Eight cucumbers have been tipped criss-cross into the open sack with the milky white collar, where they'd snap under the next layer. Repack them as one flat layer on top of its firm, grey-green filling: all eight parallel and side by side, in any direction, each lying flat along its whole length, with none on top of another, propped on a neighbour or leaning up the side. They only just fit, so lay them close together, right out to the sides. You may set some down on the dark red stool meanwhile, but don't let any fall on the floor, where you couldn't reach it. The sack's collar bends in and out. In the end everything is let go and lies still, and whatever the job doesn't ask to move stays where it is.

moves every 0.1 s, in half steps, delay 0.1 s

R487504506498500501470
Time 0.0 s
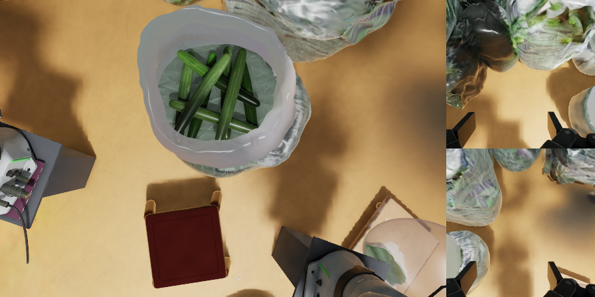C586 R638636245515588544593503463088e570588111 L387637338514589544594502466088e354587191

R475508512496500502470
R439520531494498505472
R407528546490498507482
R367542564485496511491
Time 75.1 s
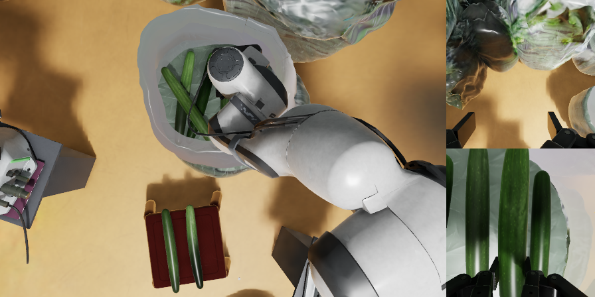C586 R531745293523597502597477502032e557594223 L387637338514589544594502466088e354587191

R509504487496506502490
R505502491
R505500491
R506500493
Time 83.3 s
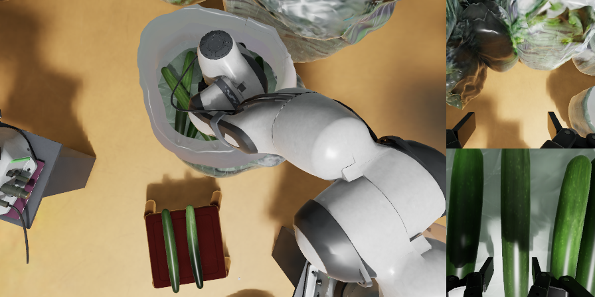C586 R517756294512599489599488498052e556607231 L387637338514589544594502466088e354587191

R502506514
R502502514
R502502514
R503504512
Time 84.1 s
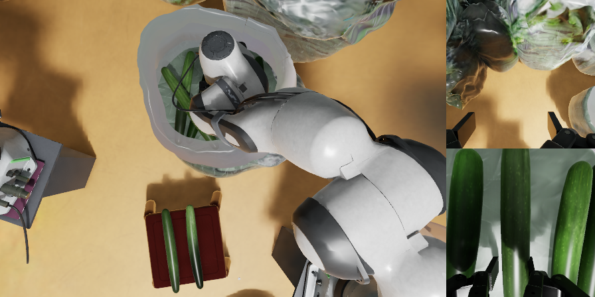C586 R517757296512599490599488498032e556608231 L387637338514589544594502466088e354587191

R497500499502498499468
R497500499502498499468
R497500499502500499468
hold
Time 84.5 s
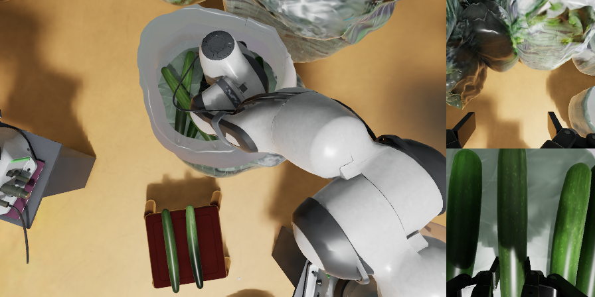C586 R517757296512599491599488499032e555608231 L387637338514589544594502466088e354587191

hold
hold
hold
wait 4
R499492498
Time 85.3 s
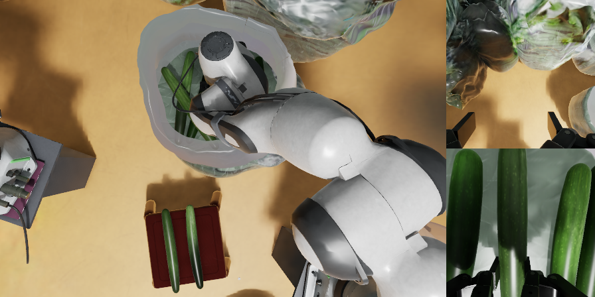C586 R517757296512599491599488499032e555608231 L387637338514589544594502466088e354587191

R499484498
R499476498
R501466497
R515464489496500497490
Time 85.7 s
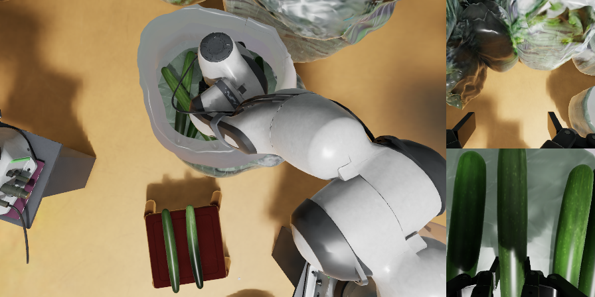C586 R516757296511599492599488499032e555608231 L387637338514589544594502466088e354587191

R529464482497500495490
R540466472497500493490
R551468467496500491490
R555470466498500490490
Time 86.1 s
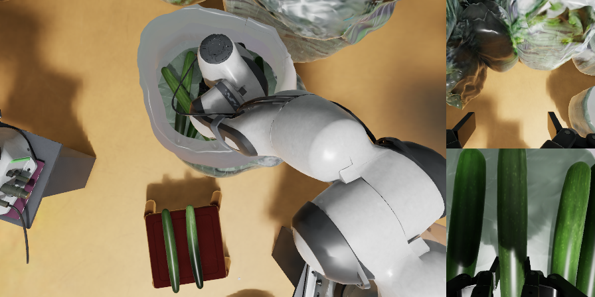C586 R518756294513599492599487500032e555606230 L387637338514589544594502466088e354587191

R555472466498498490490
R546476472498500492490
R536480477499500494490
R526480485
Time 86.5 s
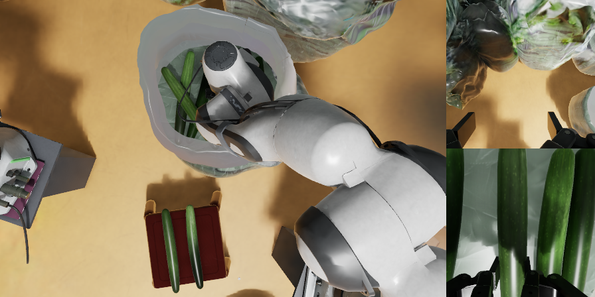C586 R522756291516598492599484500032e555604229 L387637338514589544594502466088e354587191

R522478490
R519476493
R518474496
R518472496
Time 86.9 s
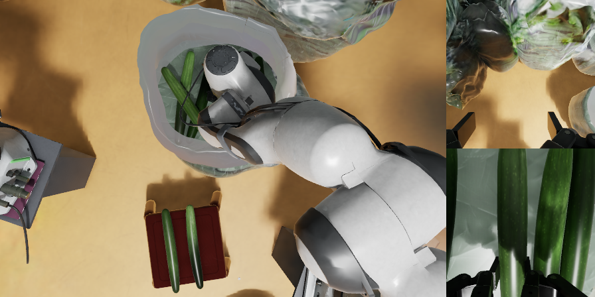C586 R523757290516598492599484500032e555604228 L387637338514589544594502466088e354587191

R518472496
R515474495
R513480494
R508488494
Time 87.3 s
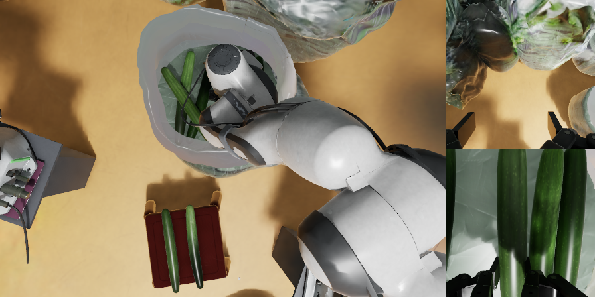C586 R525754290516598493599484500032e556602228 L387637338514589544594502466088e354587191

R506496493
R503502496
R500506500
R498506501
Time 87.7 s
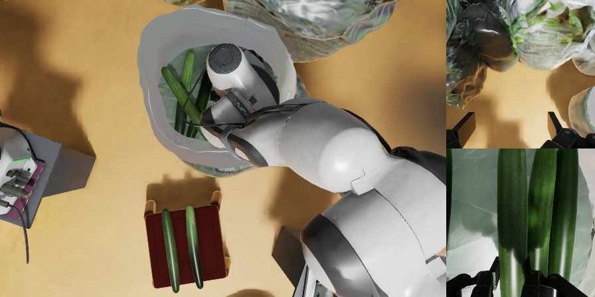C586 R526753289517598492598483500032e556600227 L387637338514589544594502466088e354587191

R497506504
R497506504
R497506504
R497506504
R497506504
R497506504
R495504504498500501514
R495504504498500501509
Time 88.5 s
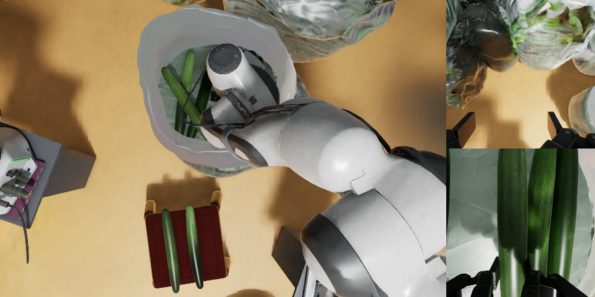C586 R526753289518598491598482500032e556601227 L387637338514589544594502466088e354587191

R495502504500500500509
R496502502500500500509
hold
R500504496
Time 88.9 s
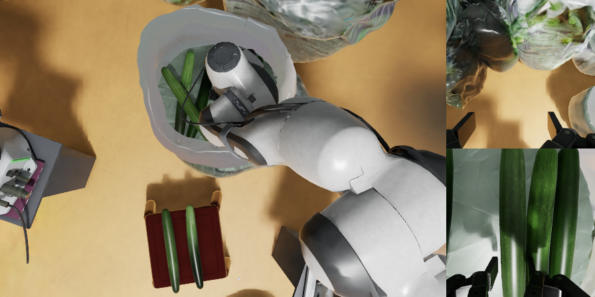C586 R525753290517598492598482500041e556601227 L387637338514589544594502466088e354587191

R500504496
R501504497
hold
hold
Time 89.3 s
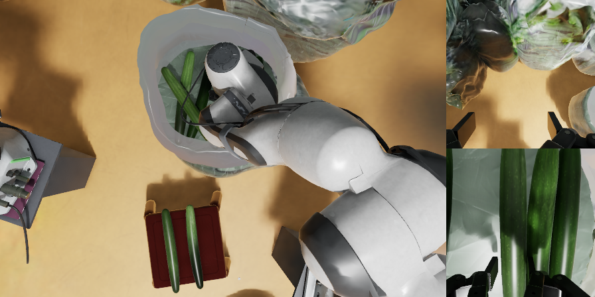C586 R525754290518598491598482500041e556601227 L387637338514589544594502466088e354587191

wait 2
R499486503
R495474504
R486452504
R478430501
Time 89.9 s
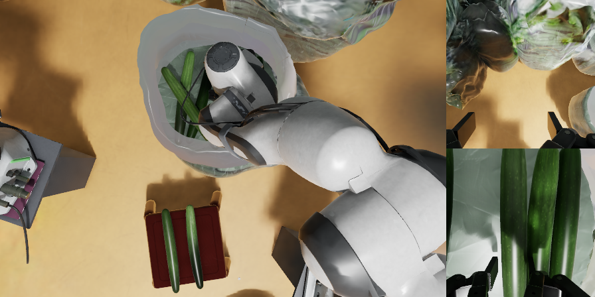C586 R525753290518598491598482500041e556601227 L387637338514589544594502466088e354587191

R461400496499498503500
R445378490
R428384483497482512500
R417398475492468521500
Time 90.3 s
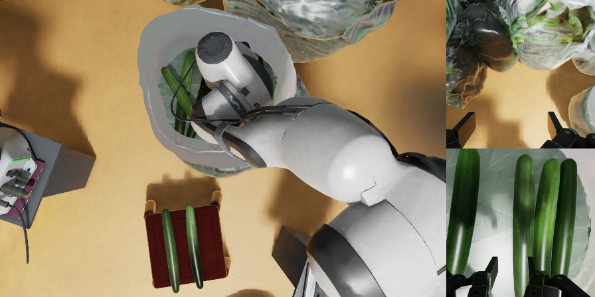C586 R518742291517598492599483501041e557596225 L387637338514589544594502466088e354587191

R417434468491452533517
R424466465490442540517
R433486465491440542514
R439496469494440545506
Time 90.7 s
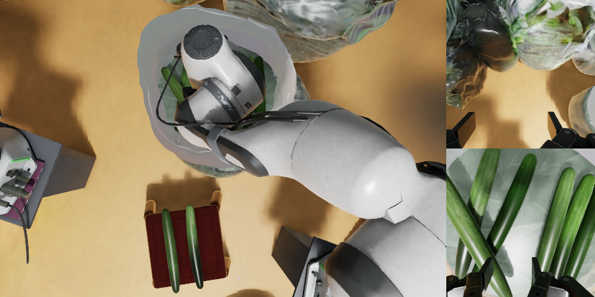C586 R505732289506599491597496524055e561591222 L387637338514589544594502466088e354587191

R445498473499446540500
R451498476502454537500
R462500480502466528500
R472502482501476522500
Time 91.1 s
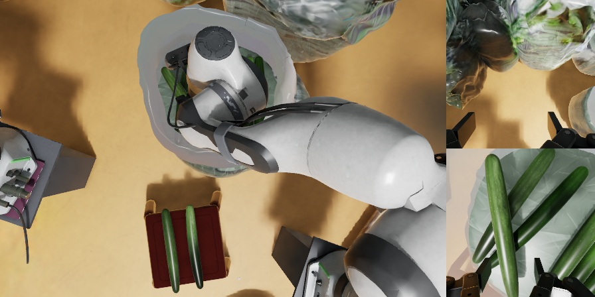C586 R497731285491599488586514549058e565591225 L387637338514589544594502466088e354587191

R481504487503486516500
R487504491501492513500
R492504493502496510500
R495502494502496508500
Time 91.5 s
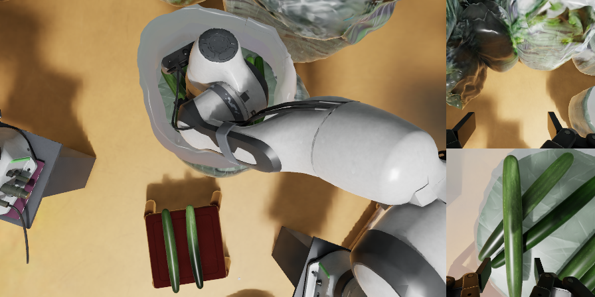C586 R495731285488599488583517554058e567591225 L387637338514589544594502466088e354587191

R495502494502498508500
R495502494502498508500
R499502494501498506500
R502500495
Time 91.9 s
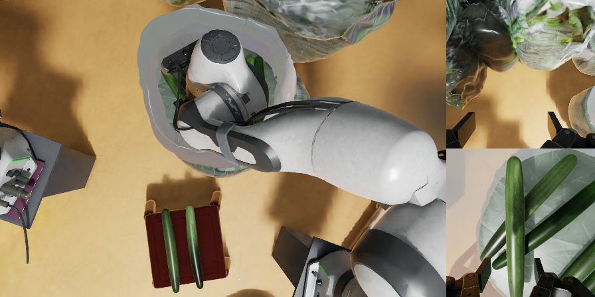C586 R494731284486598488582519554058e567591225 L387637338514589544594502466088e354587191

R503498496
R502496499
R500494500
R500494500
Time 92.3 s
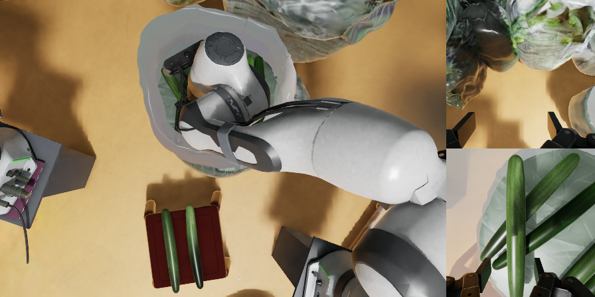C586 R494732284484598488581520555058e567591226 L387637338514589544594502466088e354587191

R500494500
R502496499
hold
hold
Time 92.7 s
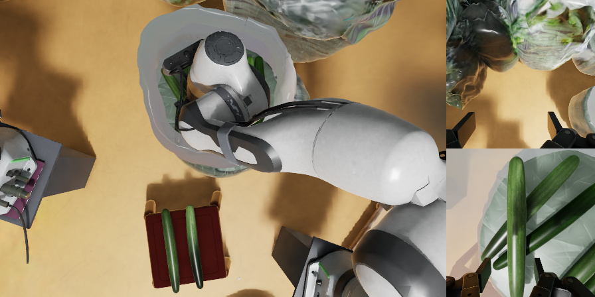C586 R494731284484598489581520555058e567591225 L387637338514589544594502466088e354587191

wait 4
R497510504
R492520506
R485548509
R477576513
R474590515
R470594516
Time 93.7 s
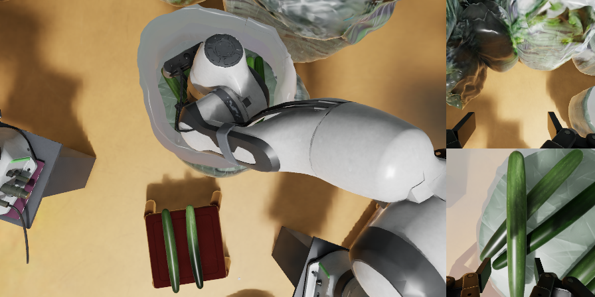C586 R494736283484598487581520555058e566594227 L387637338514589544594502466088e354587191

R473582517
R477570517
R482556517
R484546518
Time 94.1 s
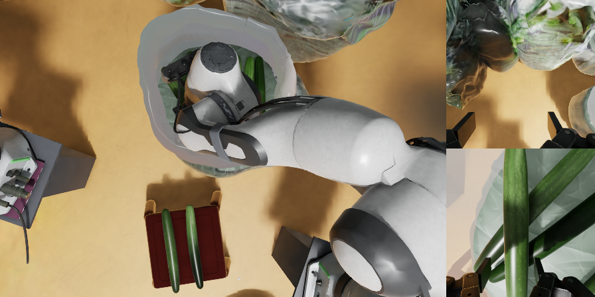C586 R492745282484598486581521554058e563600230 L387637338514589544594502466088e354587191

R487536519
R490528520
R490522520
R491520519
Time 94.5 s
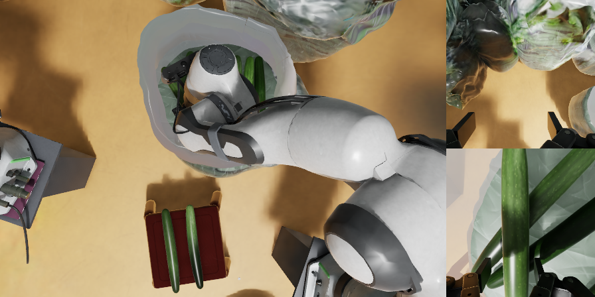C586 R491747282484598486581521554058e562602231 L387637338514589544594502466088e354587191

R491520519
R492520515
R493516510504500498460
R496510506502502499460
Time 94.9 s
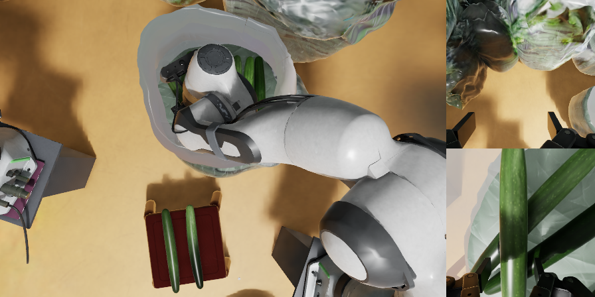C586 R491749284484598488581520555056e562603232 L387637338514589544594502466088e354587191

R499502503502502499460
R501496502499502498460
R503494501499502498464
R502494499500500500467
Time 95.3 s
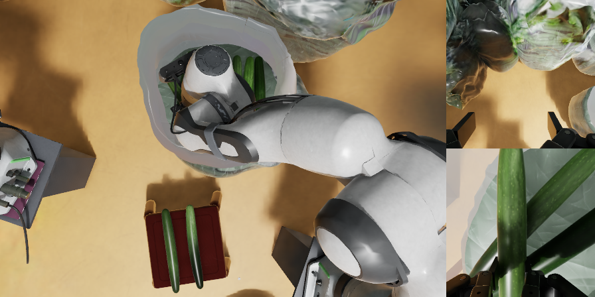C586 R490750284484598489581519555033e561605232 L387637338514589544594502466088e354587191

R504494498500500500467
R504494498500500500467
R504494498
R504494498
R504494498
R504494498
R504494498
R504494498
R501494497
R501494497
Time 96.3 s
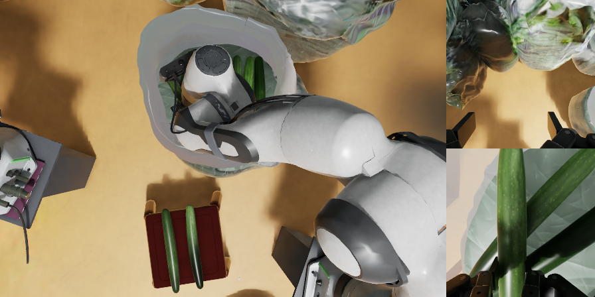C586 R490750285484598489582519554033e561605232 L387637338514589544594502466088e354587191

R500496496
R502498495
R501500493
R502500495
